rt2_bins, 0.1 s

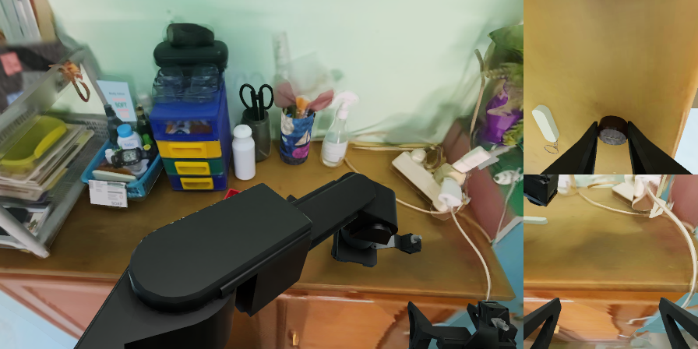R 437 -240 14, 92 -2 -39, -2 -100 0, 99. L 546 -86 19, 18 8 -98, -97 17 -16, 29. Camera 240 63 550, 69 2 -72, 2 -100 -1

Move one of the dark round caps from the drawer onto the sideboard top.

0 128 128 128 128 128 128 2 128 128 128 128 128 128 255
